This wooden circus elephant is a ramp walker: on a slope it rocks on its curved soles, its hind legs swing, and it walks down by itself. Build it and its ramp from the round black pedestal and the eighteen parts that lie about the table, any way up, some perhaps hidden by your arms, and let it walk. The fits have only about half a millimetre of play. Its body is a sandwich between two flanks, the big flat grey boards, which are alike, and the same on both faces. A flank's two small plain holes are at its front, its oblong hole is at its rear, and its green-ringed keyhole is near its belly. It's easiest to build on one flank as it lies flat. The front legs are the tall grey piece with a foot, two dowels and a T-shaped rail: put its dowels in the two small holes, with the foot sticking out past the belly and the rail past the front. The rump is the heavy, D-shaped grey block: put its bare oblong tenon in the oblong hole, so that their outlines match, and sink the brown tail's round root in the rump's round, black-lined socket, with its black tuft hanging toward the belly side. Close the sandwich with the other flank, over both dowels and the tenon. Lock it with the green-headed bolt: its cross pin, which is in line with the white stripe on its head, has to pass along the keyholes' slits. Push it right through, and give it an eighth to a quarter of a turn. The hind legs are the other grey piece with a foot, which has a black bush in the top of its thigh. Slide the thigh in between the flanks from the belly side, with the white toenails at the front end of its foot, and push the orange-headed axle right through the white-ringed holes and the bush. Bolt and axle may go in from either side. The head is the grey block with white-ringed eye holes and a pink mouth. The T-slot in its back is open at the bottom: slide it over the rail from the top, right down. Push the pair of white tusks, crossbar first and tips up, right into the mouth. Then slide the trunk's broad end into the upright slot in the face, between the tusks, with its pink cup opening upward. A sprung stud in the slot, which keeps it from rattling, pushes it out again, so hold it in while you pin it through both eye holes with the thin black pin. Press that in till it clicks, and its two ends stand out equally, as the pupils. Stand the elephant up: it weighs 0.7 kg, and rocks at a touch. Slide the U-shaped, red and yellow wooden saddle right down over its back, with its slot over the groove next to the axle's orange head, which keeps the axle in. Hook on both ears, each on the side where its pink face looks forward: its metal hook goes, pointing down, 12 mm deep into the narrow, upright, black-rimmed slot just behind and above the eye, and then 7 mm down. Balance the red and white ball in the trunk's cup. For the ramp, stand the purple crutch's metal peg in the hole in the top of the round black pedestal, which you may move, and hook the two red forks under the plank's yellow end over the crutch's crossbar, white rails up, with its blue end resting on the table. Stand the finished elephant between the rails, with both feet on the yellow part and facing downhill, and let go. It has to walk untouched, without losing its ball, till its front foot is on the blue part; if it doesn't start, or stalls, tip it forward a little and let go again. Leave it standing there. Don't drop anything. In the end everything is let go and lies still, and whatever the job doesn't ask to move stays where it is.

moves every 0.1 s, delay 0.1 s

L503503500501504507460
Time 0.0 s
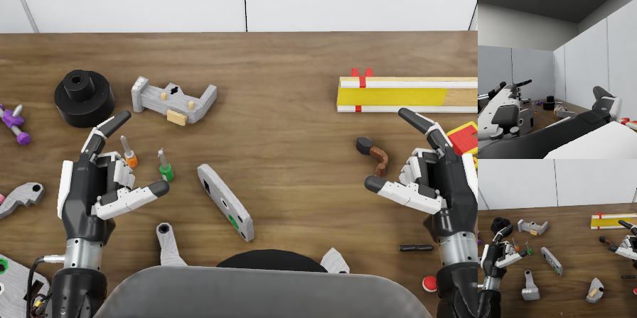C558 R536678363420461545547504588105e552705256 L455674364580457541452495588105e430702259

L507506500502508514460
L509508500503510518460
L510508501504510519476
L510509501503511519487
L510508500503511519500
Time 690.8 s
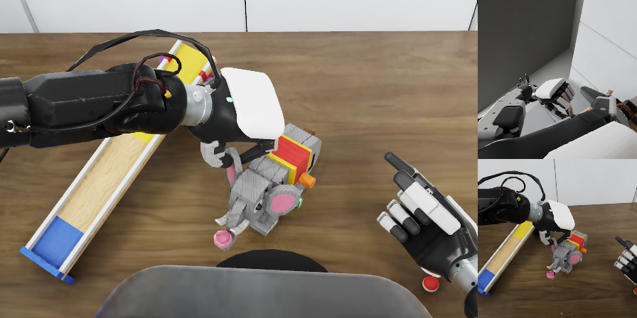C558 R537674352440441555504566575068e597687257 L485682362483599497594517530008e413611329

hold
hold
hold
hold
L499505498501498501497
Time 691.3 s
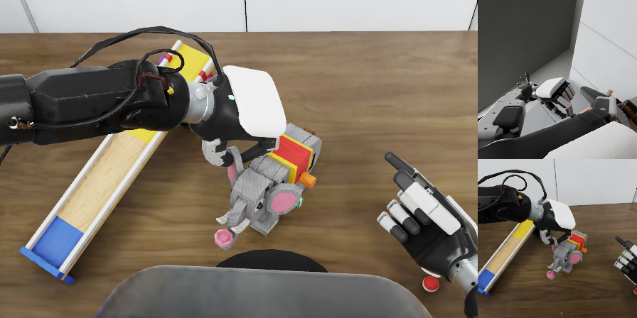C558 R537674352440441555504566575069e597687257 L485682362483598496594518529008e413612329

L499509497502497501497
L498510496507495498497
L497510495512494494497
L496509492510499493497
L495508492505504494497
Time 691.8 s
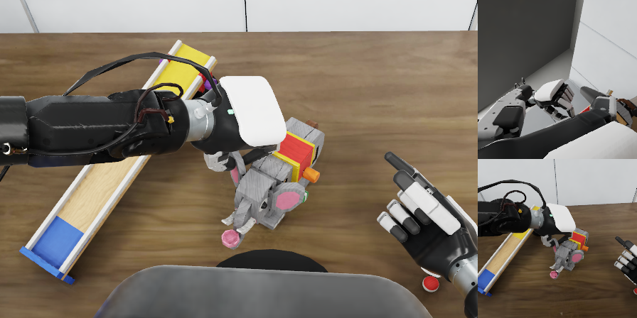C558 R537674352440441555504566575069e597687257 L486684362487599506593510536008e411614328

L496507496504507495497
L496505499505507496497e485515492
L496506499506498496497e486521492
L496506498506488495497
L497504498503495497497
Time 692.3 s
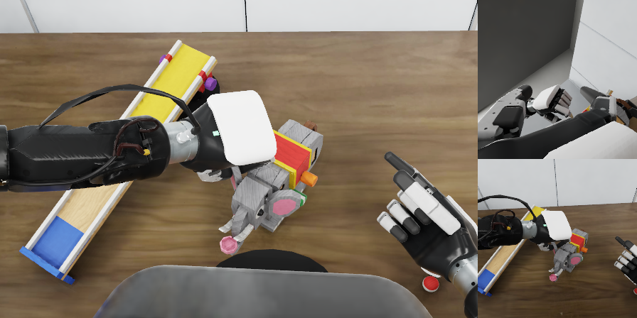C558 R537674352440441555504566575069e597687257 L485686360495599516594499533008e405620325

L498504498501507499497
L498499503498506502497e498504499
L498497504494500505497e504502502
L500495505493496505497
L502494505493497505497
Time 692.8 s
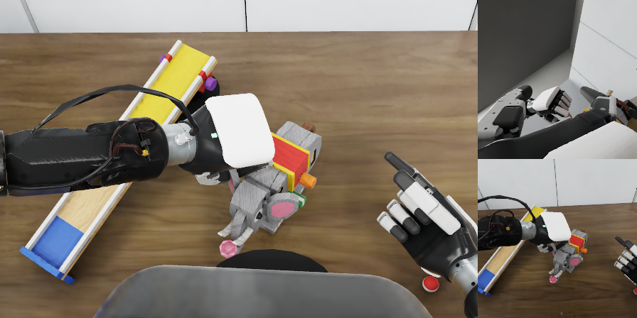C558 R537674352440441555504566575069e597687257 L484686360492599510595504532008e404623325

L501495504497498503497
L500497504
L499499502
L499500502
L499500502
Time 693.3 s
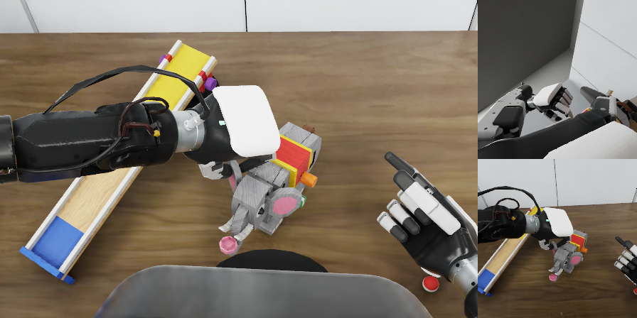C558 R537674352440441555504566575069e597687257 L485685360490599507594507533008e406621326

L499500502
L499500501
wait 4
L499500501500500500514
L499500501500500500514
L500500500500501500509
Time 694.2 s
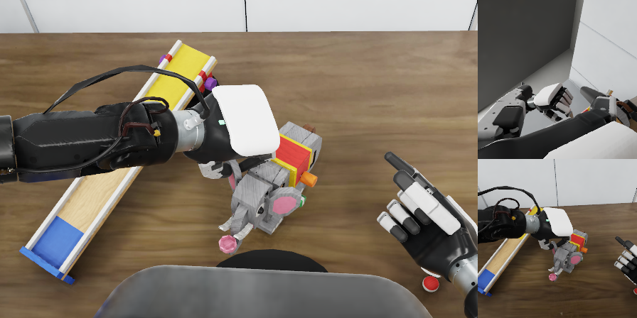C558 R537674352440441555504566575069e597687257 L485685361490599507594507533010e407621326

hold
hold
hold
L502486499
L504473498
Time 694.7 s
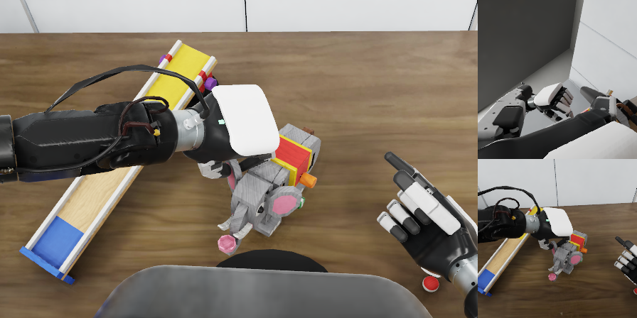C558 R537674352440441555504566575069e597687257 L485685361489599507594508533010e407620326

L504476500
L503486500
L501497498
L499500497
L500500498
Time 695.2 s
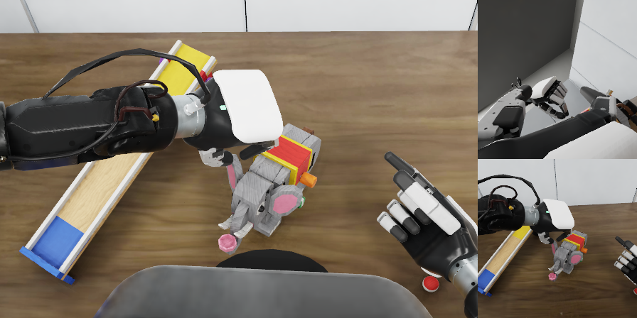C558 R537674352440441555504566575069e597687257 L486678361490599509594507533010e407617326

L500501498
hold
hold
R513487516507500501500 L516486492499501499532
R526476531514500501500 L532471485498502498532
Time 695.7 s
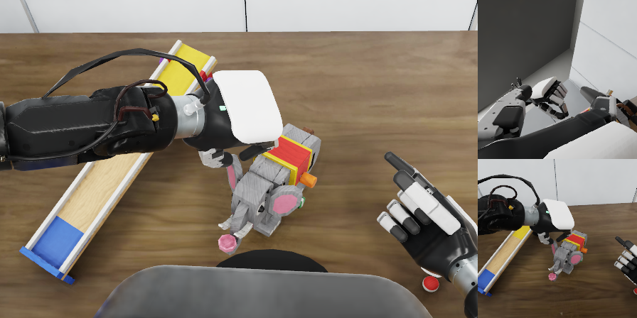C558 R537674352440440554503565576069e597686258 L486678360489599507594508533017e408616327

R531473537516501499500 L543471484499503496518
R529474535514502499500 L544480486500504496505
R525477531512501500500 L540491485499503497500
R517484521508501500500 L527496490e518510508
R517483521509501499500 L528498490500502498500e519515508
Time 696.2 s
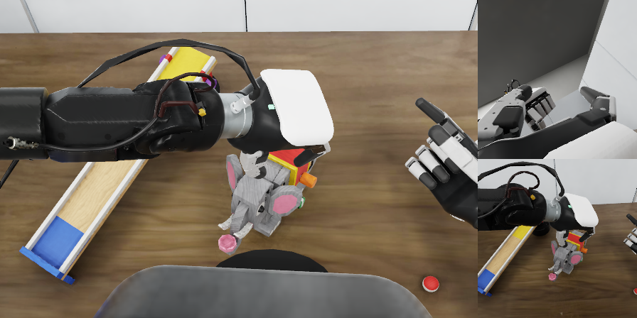C558 R548664365440430540502548588069e600683266 L502670352493600503595506529038e417614331

R519481523511501499500 L533501489499502496500
R523478528512501500500 L537505485498502496500
R518482521508501500500 L527504489499502497500
R517482521509501500500 L526506490499502498500
R518480524511500500500 L530509490499501497500e524524505
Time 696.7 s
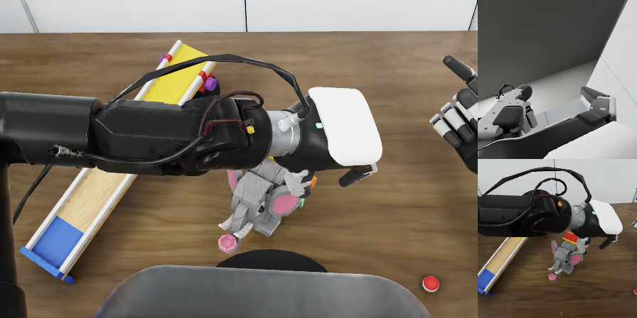C558 R557656374440425527502533594069e600680276 L515671345497600501597503526038e429621334

R523477529512501500500 L536513488499502497500e529530505
R516481522508502500500 L526511489498501497500
R508489512504502500500 L525513490498501497500
R501495503 L527515491499500497500
R500498501 L532519488499501497500e527534498
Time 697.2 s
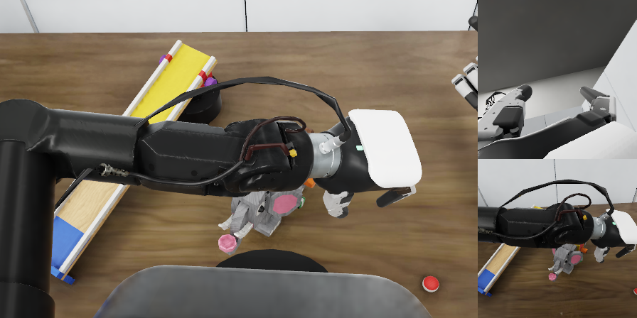C558 R563650382440423520504522597069e599677283 L528677340500600499597500523038e438630335

L523515490e520533496
L522518489497501498500
R500498500 L525521490497501497500
L529525489498501497500
L521519491e518534490
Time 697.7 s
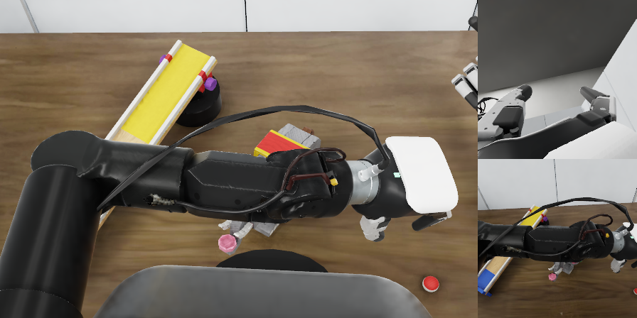C558 R563650382440423520504523597069e599677283 L538685336503600497598498521038e447641333

L519521491499501498500e516538486
L521525490497501497500
L522528490497501498500
L518523492e516527486
L512520495e511527485
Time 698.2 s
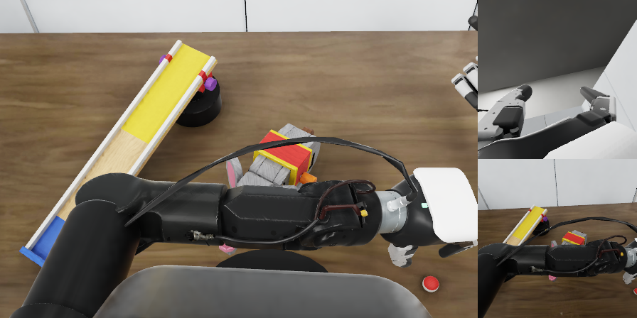C558 R563650382440423520504522597069e599677283 L548696331505600496598496518038e455655328

L508518495
L505517497
L504513499499500499500
L504511500e502516490
L503509500e502516490
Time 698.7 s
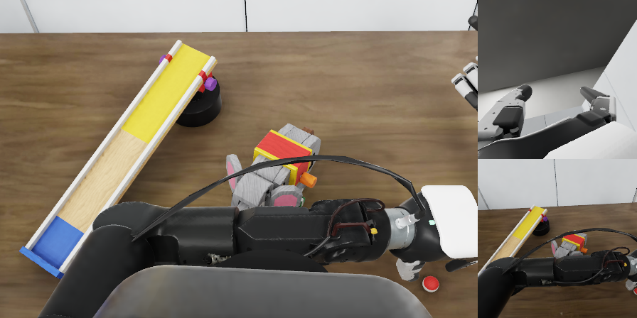C558 R563650382440423520504522597069e599677283 L550703330506600495598495517038e458662323

L503509499
L503508499
L503508500
L503506500
L502504500
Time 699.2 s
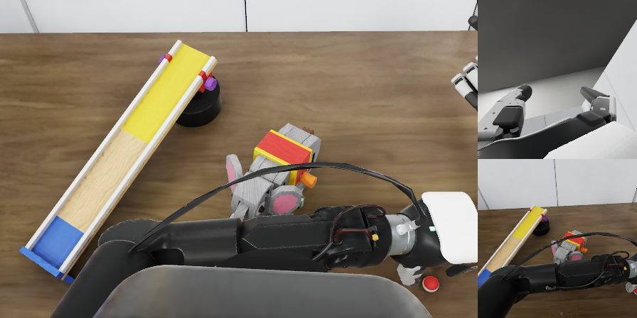C558 R563650382440423520504522597069e599677283 L551707329506600493598496518038e458666321

L501501501e501506496
L501500502e500506496
hold
hold
hold
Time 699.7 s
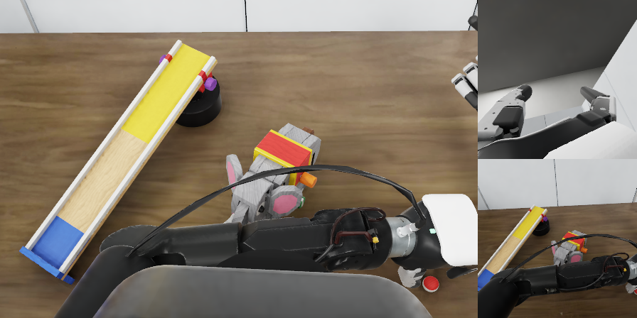C558 R563650382440423520504522597069e599677283 L551707329506600493598495518038e459668320

hold
hold
L500505499
L501509499
L501511499
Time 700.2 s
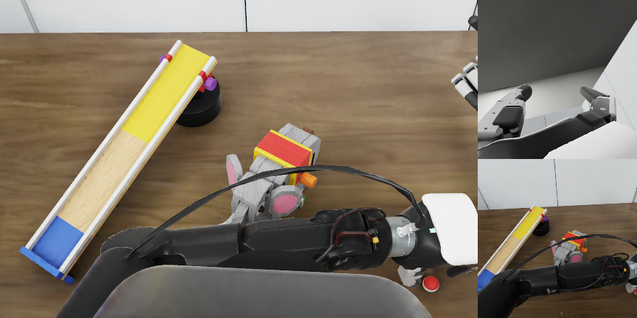C558 R563650382440423520504522597069e599677283 L551708330506600494598495519038e459668319

L501511498
L501507499
L501507498
L501507499
L501509498
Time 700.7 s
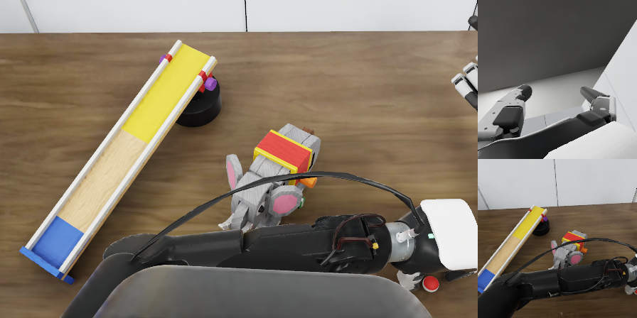C558 R563650382440423520504522597069e599677283 L552712329506600494598495519038e459670318

L500506499e500506495
L500503499500500499485
L501501498500500499485
L500501499500500500484
L501500499500500500491
